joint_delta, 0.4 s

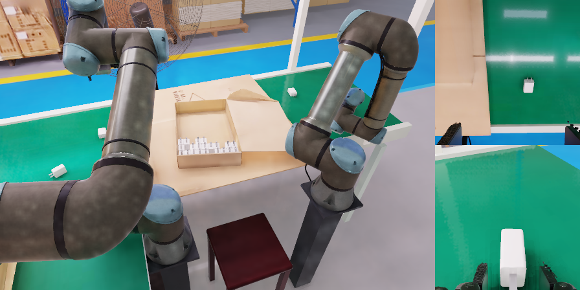R joints 31 -50 135 -222 -62 158, 503 -646 20, 73 -33 -60, -41 -91 0, 48. L joints 74 -126 112 -103 -82 -14, 373 377 417, 47 2 -88, -1 100 2, 88. Camera -547 330 906, 70 -24 -67, -32 -95 1

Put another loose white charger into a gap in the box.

R505506496495492508452
